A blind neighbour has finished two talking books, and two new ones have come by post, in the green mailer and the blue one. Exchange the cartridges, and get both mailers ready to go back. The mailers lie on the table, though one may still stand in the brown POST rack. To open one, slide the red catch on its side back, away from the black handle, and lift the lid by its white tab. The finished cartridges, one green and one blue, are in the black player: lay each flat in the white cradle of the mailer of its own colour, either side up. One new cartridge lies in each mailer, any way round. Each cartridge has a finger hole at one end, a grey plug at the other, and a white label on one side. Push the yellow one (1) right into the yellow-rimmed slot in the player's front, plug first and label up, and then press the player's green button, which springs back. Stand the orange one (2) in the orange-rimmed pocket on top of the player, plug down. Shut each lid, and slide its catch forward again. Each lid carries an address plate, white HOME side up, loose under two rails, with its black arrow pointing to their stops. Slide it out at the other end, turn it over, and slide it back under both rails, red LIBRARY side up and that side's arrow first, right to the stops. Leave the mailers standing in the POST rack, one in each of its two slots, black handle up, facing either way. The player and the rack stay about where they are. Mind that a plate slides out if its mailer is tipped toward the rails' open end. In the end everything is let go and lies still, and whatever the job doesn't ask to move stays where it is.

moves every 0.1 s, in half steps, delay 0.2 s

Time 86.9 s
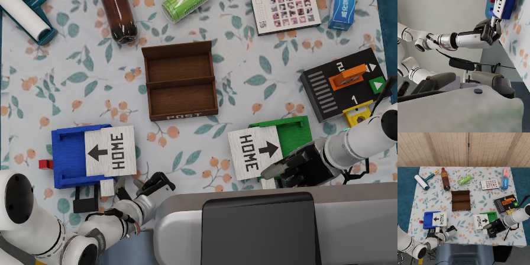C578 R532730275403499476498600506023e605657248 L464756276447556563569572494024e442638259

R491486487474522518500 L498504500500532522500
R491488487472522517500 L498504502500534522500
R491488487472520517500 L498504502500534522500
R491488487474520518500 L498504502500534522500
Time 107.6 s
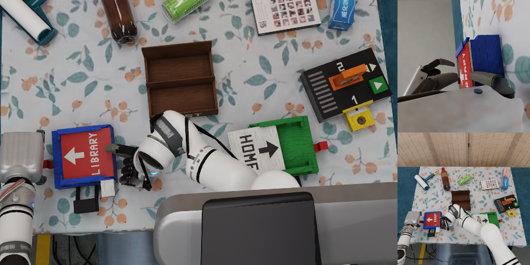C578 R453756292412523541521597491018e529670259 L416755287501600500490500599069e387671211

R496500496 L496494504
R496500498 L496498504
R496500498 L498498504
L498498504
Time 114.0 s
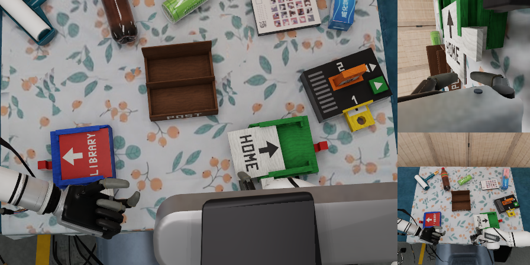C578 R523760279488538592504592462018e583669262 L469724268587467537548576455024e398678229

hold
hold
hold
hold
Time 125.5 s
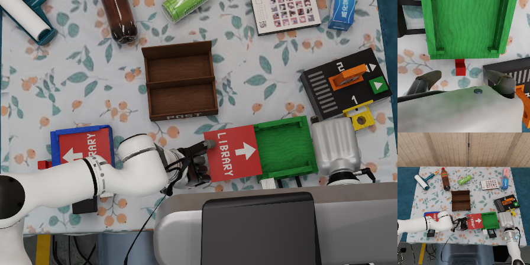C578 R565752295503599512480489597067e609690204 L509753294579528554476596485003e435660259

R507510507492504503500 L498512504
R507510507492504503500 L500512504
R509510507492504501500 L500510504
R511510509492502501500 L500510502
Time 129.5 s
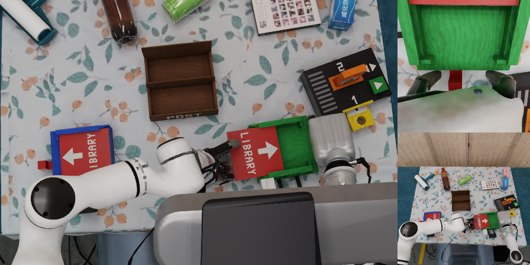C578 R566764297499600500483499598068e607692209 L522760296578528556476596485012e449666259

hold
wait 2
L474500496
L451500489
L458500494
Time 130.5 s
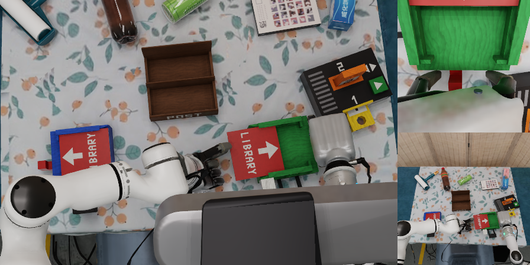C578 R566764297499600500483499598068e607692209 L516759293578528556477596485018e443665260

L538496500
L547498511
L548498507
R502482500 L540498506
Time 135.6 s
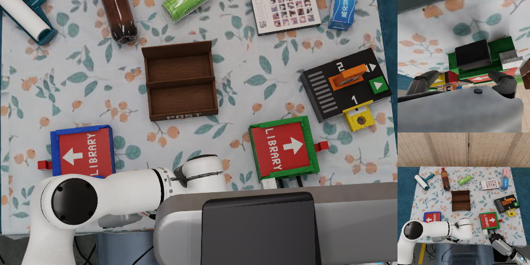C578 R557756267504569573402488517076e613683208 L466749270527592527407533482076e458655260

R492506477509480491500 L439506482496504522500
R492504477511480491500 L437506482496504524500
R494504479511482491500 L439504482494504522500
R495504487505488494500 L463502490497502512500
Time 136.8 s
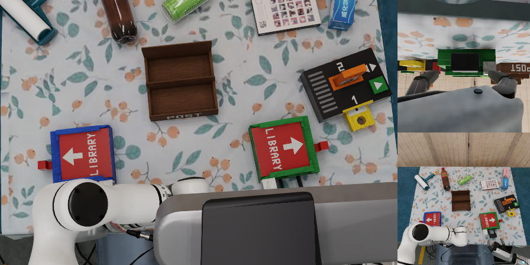C578 R554756259490555583401501487076e612684213 L443752261501598518401503487076e459663259

R499504492502494496500 L480500496499502508500
R499504494 L486500499e508494499
R498504496 L490498503e506492501
R498502498 L496498504
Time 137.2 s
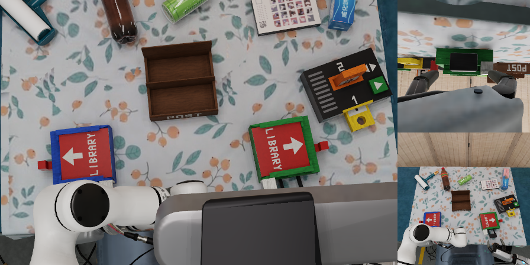C578 R554757258488554584401503484076e612684214 L440752259497599516401499488076e459664259

L496498504
R500504498 L496498504
R500504498 L496498504
L498498504
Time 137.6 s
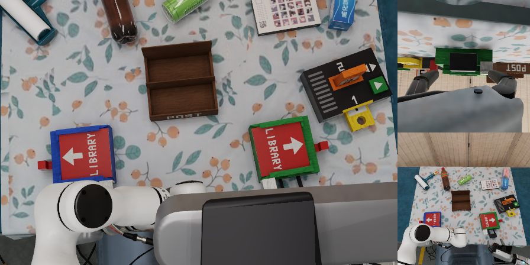C578 R554756258488554584401503484076e612684214 L440752260497599517401499488076e460663259

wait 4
R498510516 L498520504
R497522532 L497540508
R496524544 L498550504
R494522546 L498550504
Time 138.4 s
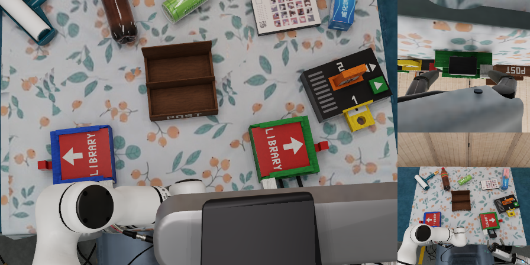C578 R553759259488555583402504483076e611685216 L439754261496598517401498488076e460665258

R497510528502500502460 L498532502500500500460
R499500510502500502460 L500512498500500500460
R500498502500500500460 L500502496498500500460
R500498502500500500460 L500502496498500500460
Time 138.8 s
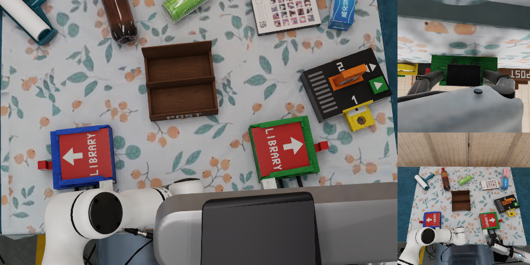C578 R553762265487554583401503483048e606691219 L439761262496598518401498488048e462671256

R500498502500500500460 L500502498498500500460
R502498502500500500460 L500502498500500500460
R502474498484502496490 L493478509484504498490
R503448494468502495490 L484454523468508497490
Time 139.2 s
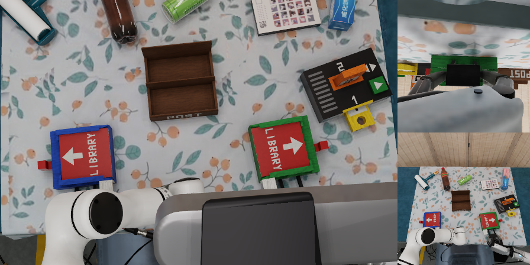C578 R553762266487554583402503483048e608688220 L439761262496598517401498488048e461670257

R505438494463502492490 L473442536468510497490
R502438500463502492490 L468444539470514499490
R499440506463502492490 L464450543472518501490
R497444508465504493490 L462456545476522504490
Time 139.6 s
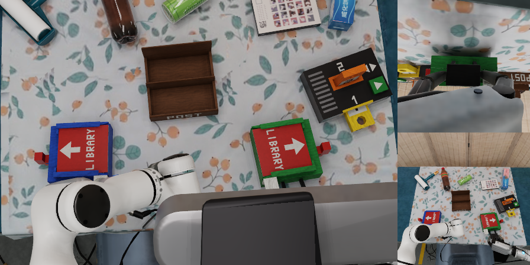C578 R553753265491572568401502484048e615671223 L435753266499600494400499497048e458664259

R497446512465506493490 L461460547478526504490
R495448516464506495490 L463462547480528504490
R494452522466506495490 L465466549482530504490
R494456524466506495490 L467468549483530506490
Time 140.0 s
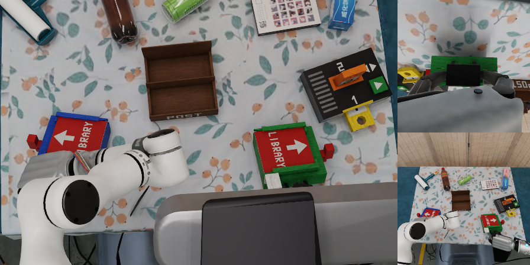C578 R552742266496589545401502487048e616651231 L427745273494596473401498515048e456659260

R494460526466508497490 L469470549485532509490
R493464529466508497490 L471472548485534509490
R495458532466510499490 L477476548485534509490
R499450534468510499490 L479476548485534511490
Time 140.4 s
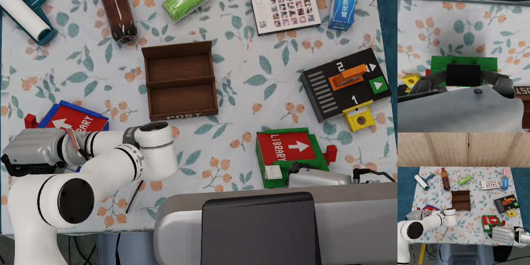C578 R551734270501598518400502493048e611638238 L421739282483591461407498538048e454656261

R489458533468508501490 L483478549487534511490
R479468530468506501490 L485480549489534511490
R473482526466504503490 L489480547491536511490
R470490523466504503490 L492480545491536513490
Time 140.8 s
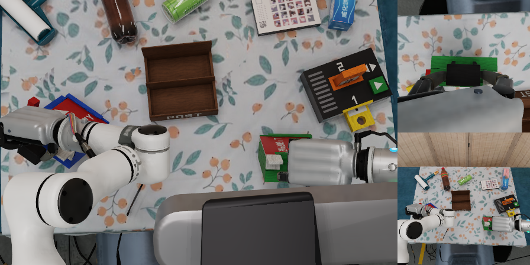C578 R549726276502599490400502501048e604633245 L417736291467584457420498560048e454654261

R468496523466504503490 L496482544491538513490e490492501
R466498521465504505490 L500484542491538513490e488492501
R468498521465504505490 L502482538491536511490
R468498521463502505490 L502480538493536511490
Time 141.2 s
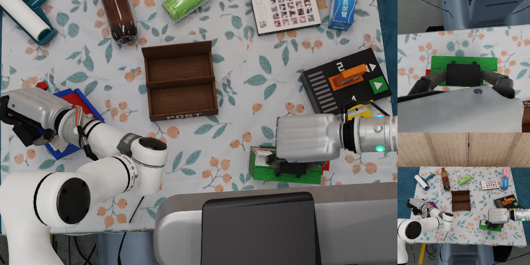C578 R544724281499593463400501505048e596637254 L416733300448577462439498579048e454652261

R479498514482500502490 L504472539495538514490
R490500503 L507470537496538516490
L515468534498536516490
L523466530499536514490
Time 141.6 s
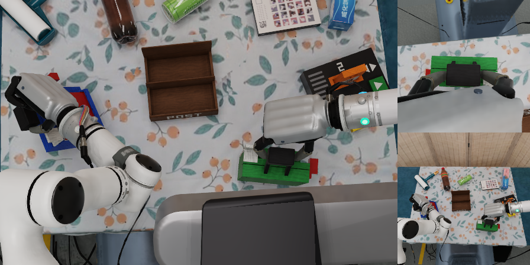C578 R539724284497584446400501507048e590646260 L417729307433570474462499592048e453648261

L536468525501538514490
L540470524504538516490
L546472520506538517490
L548474519504538516490
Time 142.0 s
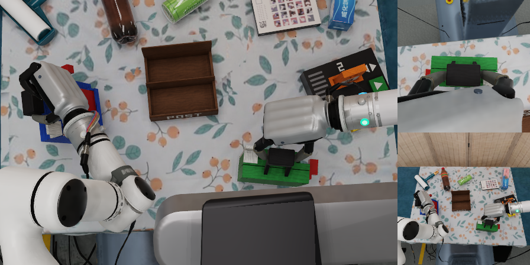C578 R539724284497584446400501507048e590646260 L424723312421561495491496600048e456645260

L550474519504538516490
L550472521506536517490
L552472521506536517490
L552472519506538517490e508506499
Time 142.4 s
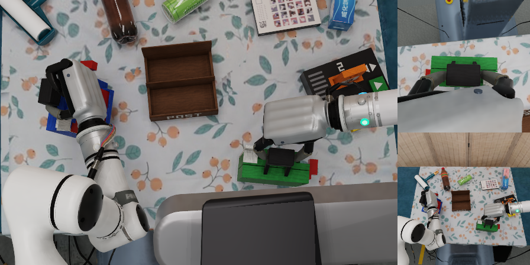C578 R539724284497584446400501507048e590645260 L432720315417553516515495599048e459646260

L550474519506538517490e504506498
L548474519506536517490
L549474517506536517490
L552472519507538515490
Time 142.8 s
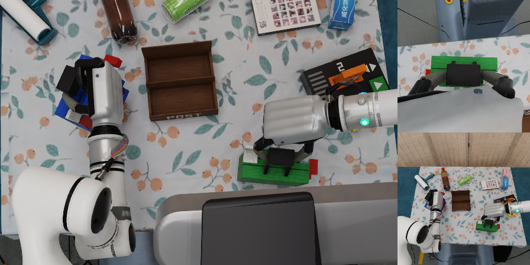C578 R539724284497584446400501507048e590645260 L443716319419543539541495591048e462647259

L554476519507538513490
L556478519507538513490
L561482518509538511490
L563484518509538507490
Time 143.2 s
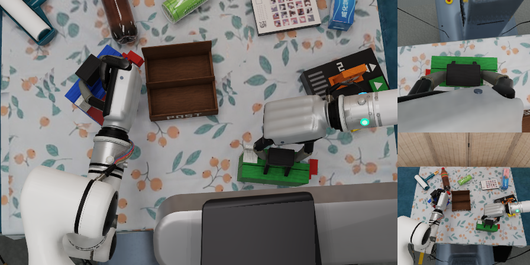C578 R539724284497584446400501507048e590645260 L454712322429534561565498576048e464648259

L565490518510540505490
L563492518510540505490
L565492518510538505490
L567492518510538503490
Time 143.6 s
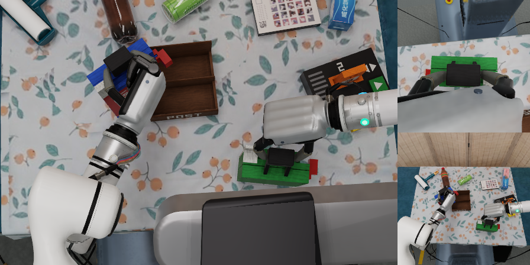C578 R539724284497584446400501507048e590645260 L467710326447527581583498555048e465650259

L539494512506524501490e485508505
L531494509506520503490e485504505
L537492514506524503490
L541492512506524501490
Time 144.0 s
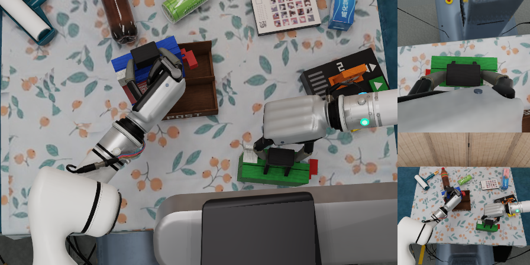C578 R539724284497584446400501507048e590645260 L478710328466523591594498535048e464654259

L521496508504512502490
L520496506504510502490
L521494508504514500490
L522494506504514500490
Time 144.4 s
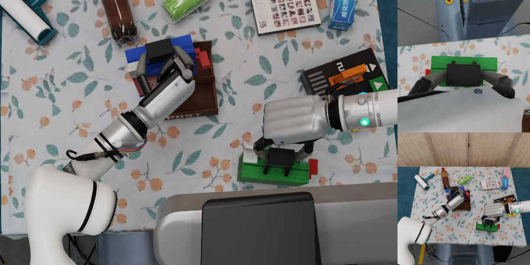C578 R539724284497584446400501507048e590645260 L484710330479520596598499522048e462656259

L516496505504510500490
L516494505502508500490
L514494505502508500490
L516494505504508500490
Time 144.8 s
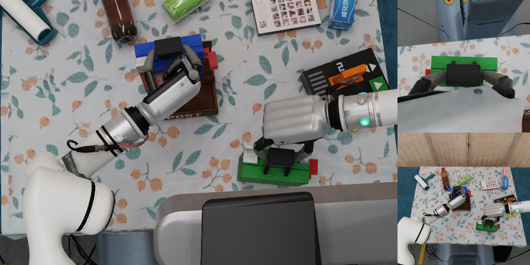C578 R539724284497584446400501507048e590645260 L488710331486519597599499515048e461657259

L516494505504508500490
L510496503
L502494502
L500494502
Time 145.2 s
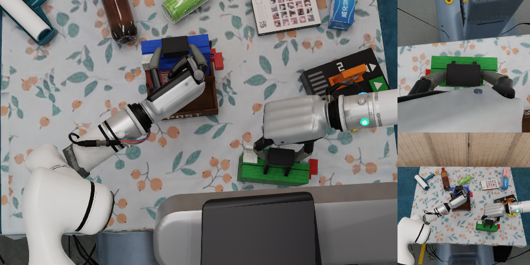C578 R539724284497584446400501507048e590645260 L490710332491518598600499509048e461658259

L500494502
L502494502
L502494502
L500494502
L500496502
L500496500
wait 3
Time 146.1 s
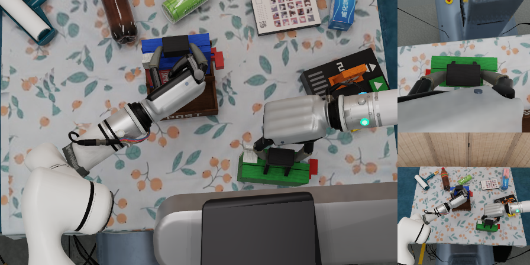C578 R539724284497584446400501507048e590645260 L491710332492518598600499509048e460658259

hold
L499502506502500500490
L499506510504500500490
L499510508
L499512508502500502490
L499512510504500500490
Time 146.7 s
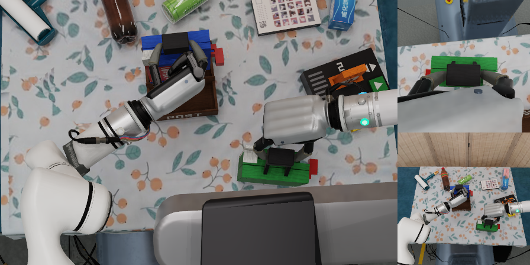C578 R539724284497584446400501507048e590645260 L490710333492516598600498509048e460659259

L497512510
L499512508502500502490
L499512510504502502490
L499512508
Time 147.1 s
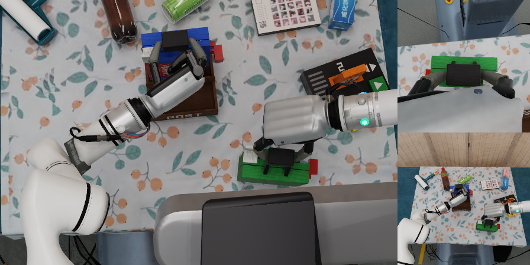C578 R539724284497584446400501507048e590645260 L490711335491513599600498509048e458662259

L498516502
L502518498
L500516500
L500516500
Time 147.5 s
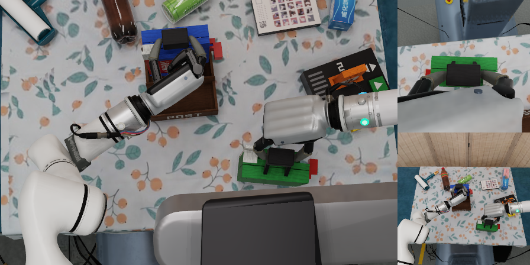C578 R539724284497584446400501507048e590645260 L490713336492512599600499508048e457665259

L500516498
L500516498
L500516500
L500516500
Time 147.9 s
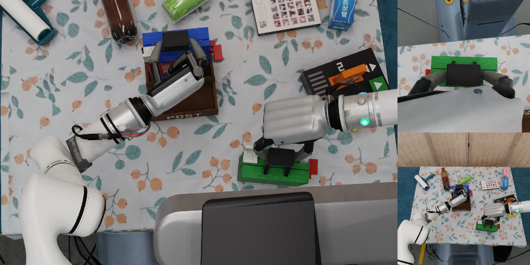C578 R539724284497584446400501507048e590645260 L490715336492512599600499508048e456667258

L500516498
L500516498
L500516498
L498516498
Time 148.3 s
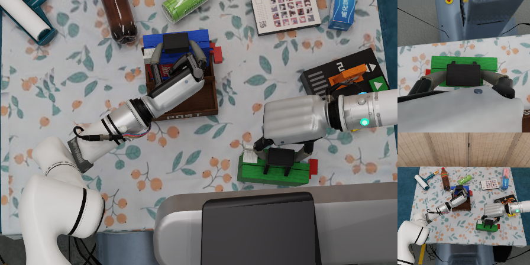C578 R539724284497584446400501507048e590645260 L490717336492512599600499508048e455669258

L500516500
L500516500
L500516498
L500516498
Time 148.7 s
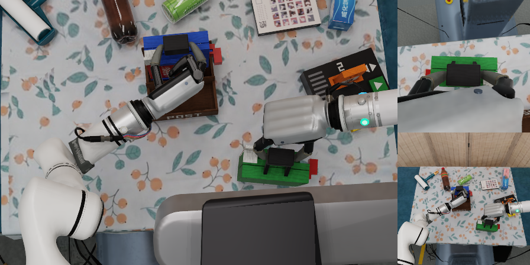C578 R539724284497584446400501507048e590645260 L490720336492512599600499508048e455672257

L500518498
L500516498e486508499
L500516498e484508498
L500514500
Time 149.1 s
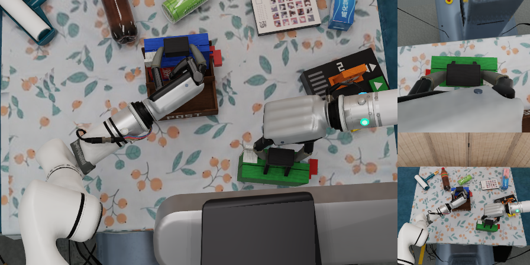C578 R539724284497584446400501507048e590645260 L490722336492512599600499508048e453674257

L500512500
L500516498
L502516498
L502516498
